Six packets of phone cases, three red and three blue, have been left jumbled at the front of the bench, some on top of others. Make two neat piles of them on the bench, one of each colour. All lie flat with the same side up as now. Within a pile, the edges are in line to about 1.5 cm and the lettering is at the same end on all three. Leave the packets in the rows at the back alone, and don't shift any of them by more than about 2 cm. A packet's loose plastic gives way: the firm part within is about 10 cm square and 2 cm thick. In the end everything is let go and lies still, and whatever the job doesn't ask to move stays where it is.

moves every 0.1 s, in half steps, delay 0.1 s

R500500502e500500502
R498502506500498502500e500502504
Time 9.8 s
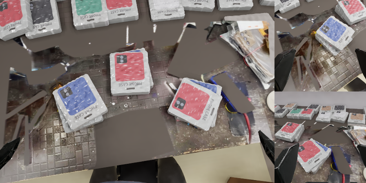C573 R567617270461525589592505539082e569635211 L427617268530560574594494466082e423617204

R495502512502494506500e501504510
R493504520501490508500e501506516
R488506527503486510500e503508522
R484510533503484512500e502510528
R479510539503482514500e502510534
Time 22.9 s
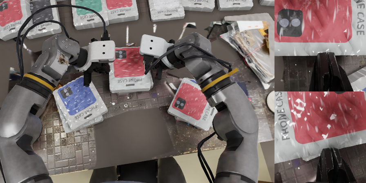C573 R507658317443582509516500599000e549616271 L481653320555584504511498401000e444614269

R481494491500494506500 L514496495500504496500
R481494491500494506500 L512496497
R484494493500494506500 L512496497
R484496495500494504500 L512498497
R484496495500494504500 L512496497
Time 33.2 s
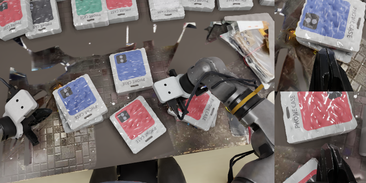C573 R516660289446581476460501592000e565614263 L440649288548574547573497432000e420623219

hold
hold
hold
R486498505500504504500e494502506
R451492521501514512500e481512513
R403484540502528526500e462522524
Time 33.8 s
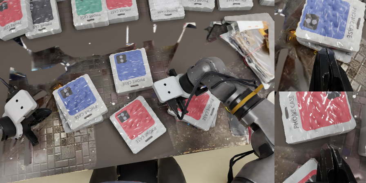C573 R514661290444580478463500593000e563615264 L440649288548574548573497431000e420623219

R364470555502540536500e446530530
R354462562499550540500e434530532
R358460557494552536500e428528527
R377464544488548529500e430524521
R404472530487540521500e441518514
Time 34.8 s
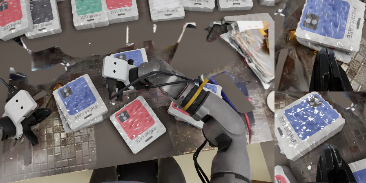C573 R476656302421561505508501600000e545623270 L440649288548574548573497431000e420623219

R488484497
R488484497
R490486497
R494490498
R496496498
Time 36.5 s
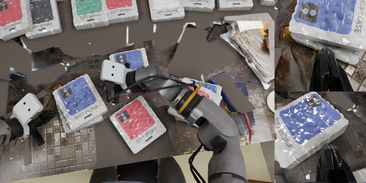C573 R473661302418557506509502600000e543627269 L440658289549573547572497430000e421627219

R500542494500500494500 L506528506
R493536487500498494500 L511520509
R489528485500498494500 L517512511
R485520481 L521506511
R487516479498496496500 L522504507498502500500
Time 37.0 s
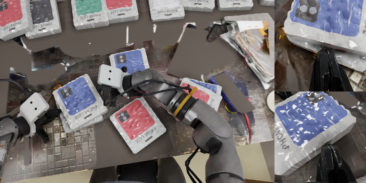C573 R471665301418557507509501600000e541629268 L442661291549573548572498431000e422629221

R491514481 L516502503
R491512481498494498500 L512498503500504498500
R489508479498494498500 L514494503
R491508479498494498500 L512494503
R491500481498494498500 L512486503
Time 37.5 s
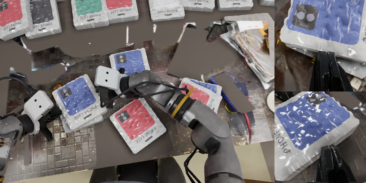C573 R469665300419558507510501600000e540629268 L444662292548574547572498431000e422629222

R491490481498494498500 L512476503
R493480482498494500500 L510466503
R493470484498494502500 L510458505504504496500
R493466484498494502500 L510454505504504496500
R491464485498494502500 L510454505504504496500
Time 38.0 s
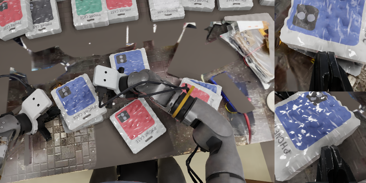C573 R469661300420559507509500600000e541627269 L444657292548574546572497431000e422628223

R491474485498494502500 L510466505504504498500
R493488485498494502500 L510478505504504498500
R493496485498494502500 L510486505504504498500
R491496485498494502500 L510488505504504498500
R491498485498494502500 L510488505504504498500
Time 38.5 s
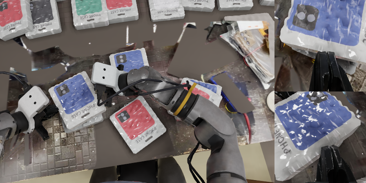C573 R469658300420559507509500600000e541626270 L444654292548574546572497431000e421626223

R491498485498494502500 L510488505504504496500
R491498487498494504500 L508490505504502496500
R493498487498496502500 L508492503
R493498487 L508492503
R493500487 L508494503
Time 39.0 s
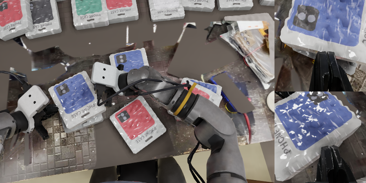C573 R470658300420559507509500600000e541626270 L444653292548574547572497431000e421626224

R493498487498496504500 L508496501
R491498489498494504500 L508496503
R491498489498494504500 L506496502
R491500487498496502500 L506496500
R491498487 L506498500
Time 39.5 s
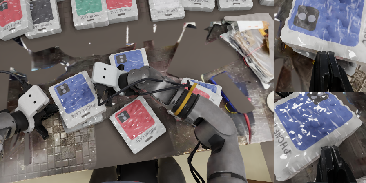C573 R470658300420559507509500600000e542626270 L444653292548574547572497430000e421626224

R491498487 L506498500
R493498487498494502500 L506498500
R491498489498494504500 L506498500
R491498489498494504500 L506498500
R491498489498496504500 L506498500
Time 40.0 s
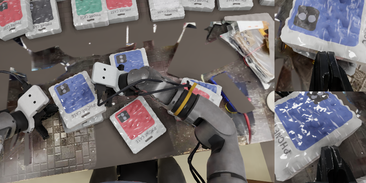C573 R470658300420559507509500600000e542626270 L444653292548574547572497431000e421626224

R491498489 L506498500
R491498489 L506498500
R500496494 L515496509502506498500
R510494501498500502500 L523494516502508498500
R518494505 L531494520500508498500
R518494503496500504500 L531498518498508498500
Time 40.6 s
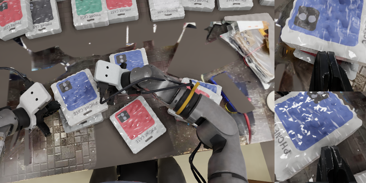C573 R472657302420560509511500599000e543625270 L447652295549573547570499429000e421626227

R518494503496502504500 L531498516498508498500
R510494499 L525500512498508498500
R510492501498500504500 L525500514498508498500
R514494503498500504500 L529502516498508498500
R516492505498500504500 L531502518498508498500
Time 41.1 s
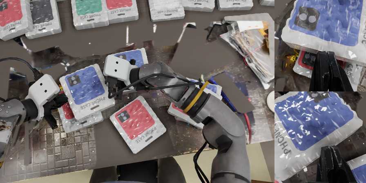C573 R477657305421560512515500599000e546625269 L451651299551573545567498426000e422626233

R516494505498500504500 L533502518498508498500
R516492507498502504500 L533502518498508498500
R516492507 L533502518500508498500
R516492507498502506500 L533502520500508498500
R512492505 L529502518500508498500
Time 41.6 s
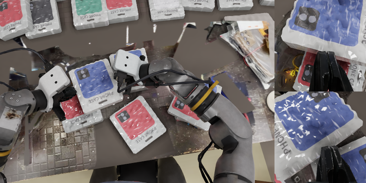C573 R483656308422560515520500598000e549624269 L457650303553573542564498423000e423626240

R512494507500502506500 L529504518498508498500
R514496507 L531506518498508498500
R515496509500502504500 L533506520500510498500
R515494509 L535506520500510498500
R515494511500502504500 L535506520500510500500
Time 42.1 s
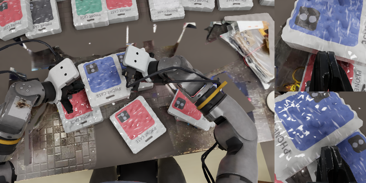C573 R489657312423560519525501597000e552623268 L463651308556573539560497420000e426627246

R515494511 L535506520500510500500
R515494511502502506500 L535506520500510500500
R515494511 L535506520500510498500
R515494513502502504500 L535506520500510498500
R515496513 L535508520500510498500
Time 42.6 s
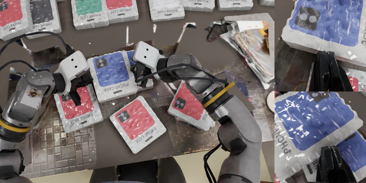C573 R495658315423560523529501596000e554623267 L468651313557573536556497417000e430627252

R517498515502502504500 L535508520502510500500
R517498515 L537508520502510500500
R517498515502502504500 L537508520502510500500
R517498515502502504500 L539508521500510500500
R517498515502502504500 L537508520500510500500
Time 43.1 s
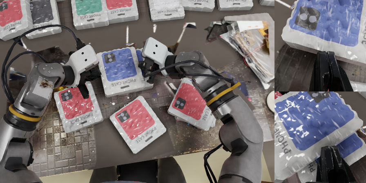C573 R500659318424560525533502594000e554623267 L473653318559573534553497415000e434627257

R517496515504502502500 L537508518500510500500
R513504511 L535514516500510500500
R509512511504500502500 L531522512502508500500
R507520509 L529528510502508500500
R501516508 L524524508502506500500
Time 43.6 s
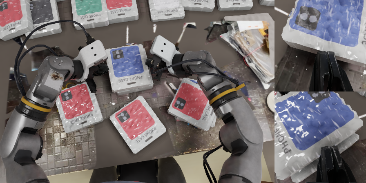C573 R505662321425560529537502593000e554624267 L478655322560573532549497413000e439628261

R498518504 L520526503500506500500
R494522500 L516528499
R500520500502498500500 L512528497
R506516500502500498500 L506524494498504502500
R516512501 L499516492498502504500
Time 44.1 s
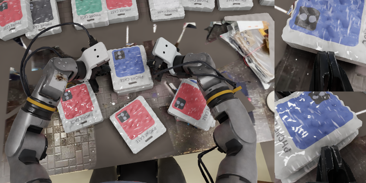C573 R505665323424557530537501593000e552626267 L478660323561573532549498413000e440630261

R528512504498502494500 L489514491
R528512504499502492500 L491510491
R532502508499504492500 L486498495
R537492511501506492500 L478488495
R543484515501508492500 L476480494
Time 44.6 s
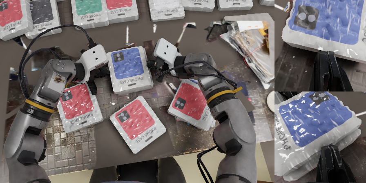C573 R506665322422557527534502594000e552625267 L477660322561573531547498412000e439630260

R539488515501508492500 L482486497496496504500
R531482514500508494500 L488484497496496504500
R529476514500508494500 L490478499
R531470514500508494500 L488470499
R529470512500508496500 L488470501
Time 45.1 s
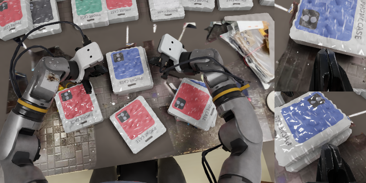C573 R509660322423558527534502594000e554623267 L475655321561573530547498412000e437627260

R529470512500508496500 L488470501
R527478512500508496500 L490480501
R525488514500508496500 L490492501
R525498514500510496500 L492500501
R525500514502510494500 L492500503
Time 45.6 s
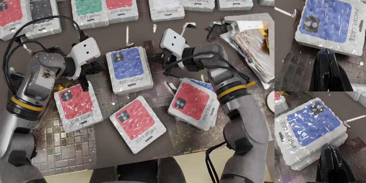C573 R509655322423558526533502594000e556621267 L474651321561573530546497411000e436625260

R527502514502510494500 L492500503
R527502514500510494500 L492502503
R519504511500508496500 L492502501
R516502507500506496500 L494502502
R508500505 L496502502
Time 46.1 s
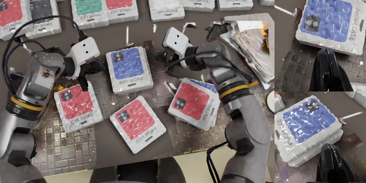C573 R512655324425559529537501593000e556620267 L473651321560574530548497412000e436625260

hold
hold
hold
L498502496500502500500e498498498
L491510485496508502500e490492495
L480518467490518503500e481480489
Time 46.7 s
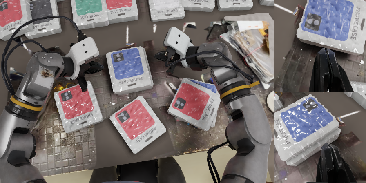C573 R512655324425559529537501593000e556620267 L472651321559575530547498412000e435623259

L468528446482526503500e471472484
L452530431476528500500e466464476
L437530420470526498500e464460470
L426522413470520494500e464456464
L416514410471512490500e465458458
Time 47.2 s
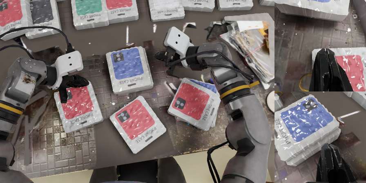C573 R512655324425559529537501593000e556620267 L462656309560579510533486407000e429617255

L414504410475506486500e469460454
L417494418481500485500e475464456
L427488429487496487500e481470459
L442490444491494489500e486478467
L462494463495494492500e491488479
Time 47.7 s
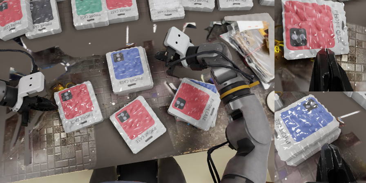C573 R512655324425559529537501593000e556620267 L442655291565575497529471409000e422608246

L481498481496496494500e497494490
L493502491
L496502496
L496502498
L496502498
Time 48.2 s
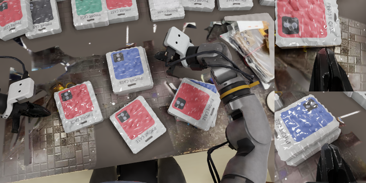C573 R512655324425559529537501593000e556620267 L440655289567574496529469409000e422606244

L496502498
L496502498
L496502498
L498502498
R469502488498490498500e487498507
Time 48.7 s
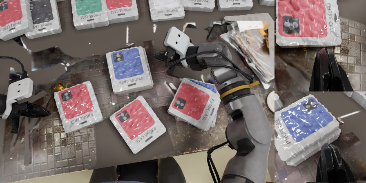C573 R512655324425559529537501593000e554619268 L439655289568574497530469410000e421606243

R395506455493466489500e456492523
R324516406490440473500e419482539
R307530363491424453500e395474539
R349540354498428444500e398470527
R417540390503450452500e427476513
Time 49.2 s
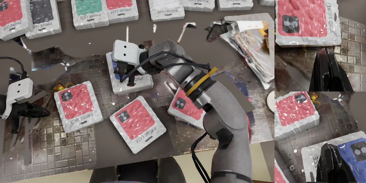C573 R477655304432573496494500600000e542616273 L439655289568574497530469410000e421606243

R478532444502478472500e468490504
R503522482499494488500
R506514496
R506512500
R506510500
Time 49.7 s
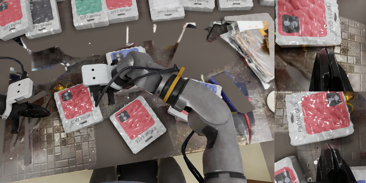C573 R474657297441580490484500599000e535614274 L439655289568574497530469410000e421606243

R506510500
R504508498
R502506500
hold
hold
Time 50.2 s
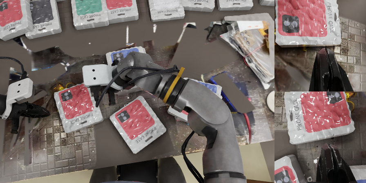C573 R475659297442581490484500599000e535614274 L439655289568574497530469410000e422607244

hold
hold
R498512500 L500512502
R498524500 L500524504
R496530502 L500532506
R498526504 L502526506
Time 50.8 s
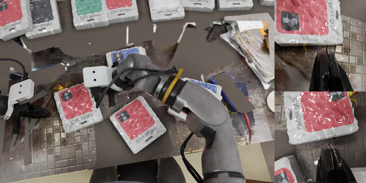C573 R474661297442581489484502599000e534616274 L439658289568574496530468410000e422608244

R498526504 L502526506
R498530504 L502528506
R498532504 L502534504
R498530504 L500530504
R496526504 L504526506
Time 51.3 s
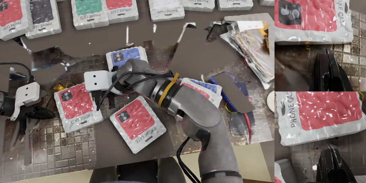C573 R474669297442581489484502599000e532619273 L440665290568573496530468410000e423612247

R492524501 L506524506
R488518497 L514518507
R484510495 L517510509
R480504493 L523502510
R479500491 L525500510502504498500
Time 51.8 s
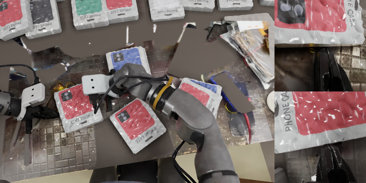C573 R470672295442580489483501599000e529621272 L442669291568574497531468410000e424614248

R481496491500498502500 L523496510
R481490489 L519494509
R483482491 L519484509502506498500
R483474489 L518476507502506496500
R481462489500494506500 L514466507504506496500
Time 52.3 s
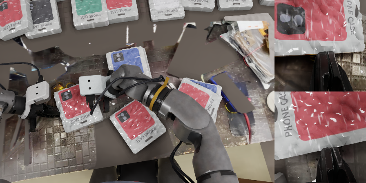C573 R470672296444582491485501599000e528620272 L444668292567574497531468411000e424613248

R481454489497494508500 L514460505504506496500
R481450489497496508500 L514458507504504496500
R481450487497496508500 L514458507504504496500
R481450487497496508500 L514460507504504496500
R483450487497496508500 L514458507504506496500e500474502
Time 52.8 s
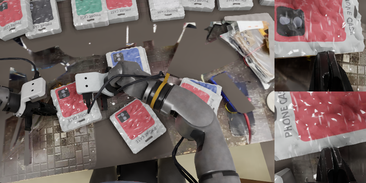C573 R470665296444583491484500599000e529617273 L444660292567574497531468410000e423609247

R483456487495496510500 L514466507504506496500e502478504
R481468485495494510500 L514482503502504496500
R481478487497494510500 L512494501
R479478489499494510500 L512494505
R479478491499494510500 L512494505
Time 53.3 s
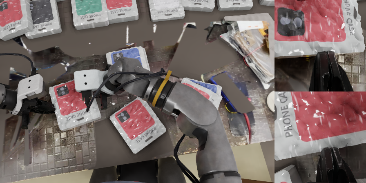C573 R470662295444583490484501599000e530615274 L444657292567574497530469410000e423606246

R479478491499496508500 L512494505502504496500
R481480491499496508500 L512494507502504496500
R483482491499496508500 L510496505
R483484491499494508500 L510496505
R485488491500494506500 L510498503
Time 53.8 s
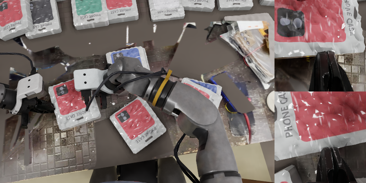C573 R470661296444582491485501599000e530615274 L444656292568574497530469410000e423606246

R485488491500494506500 L510498503
R485490491500494506500 L510498503
R487490491498496506500 L510498503
R487490491500496506500 L510498503
R485490489500496506500 L510498503
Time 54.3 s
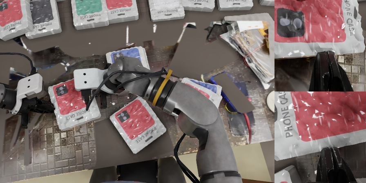C573 R470661296443582491485501599000e530615274 L444656292568574497530469410000e423606246

R485490489500494506500 L510498503
R487492489498494504500 L510498503
R487492489498494504500 L510498503
R487492489498494504500 L510498503
R485492489500496504500 L510498503
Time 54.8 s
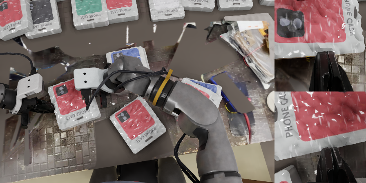C573 R470660296443582491485501599000e530615274 L444656292568574497530469410000e423606246

R485492489500496504500 L510498503
R495488486500494504500 L520492499
R505482484500492504500 L530488496502500498500
R511480481498490506500 L539484493
R513480479498490506500 L539484491500498496500
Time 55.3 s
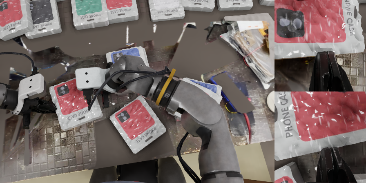C573 R472659296443582491484500599000e532614274 L446655292567574498531469410000e422605245

R511482481498490504500 L537484492
R511482481498490504500 L537484492502500496500
R515482481496490504500 L539482493502498498500
R519482481498492504500 L541480493
R519484481498492502500 L541480493502498498500
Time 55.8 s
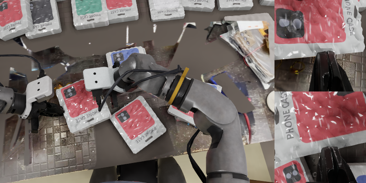C573 R477656294443581488480500598000e538613274 L452652289568574500534468411000e421602242

R519486481498492502500 L539482493
R519486481496492502500 L537480492502498498500
R519486483496492504500 L536480494
R511490485496492504500 L528484496504500498500
R513494485496492502500 L530488496504498496500
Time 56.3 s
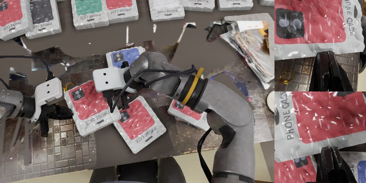C573 R483653293443581486477500597000e545611274 L459650287567574501537468413000e421600240

R517496485498492502500 L534490496504498496500
R523496484498492502500 L540490495504498496500
R523498482498492504500 L538490495504498498500
R523498484498492504500 L538490495504498498500
R521498483498492502500 L538490495504496498500
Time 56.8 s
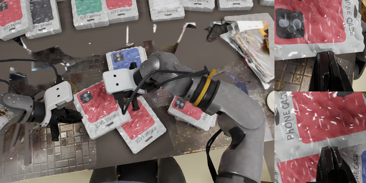C573 R489652291443581484473500596000e550610272 L465649284567574503540467414000e421599239

R523498484498492502500 L538490495506496498500
R519498485498492502500 L532490496506498498500
R519502485498492502500 L532494498506498496500
R519506485498492502500 L534498498504498496500
R523510485498492502500 L536500498506496496500
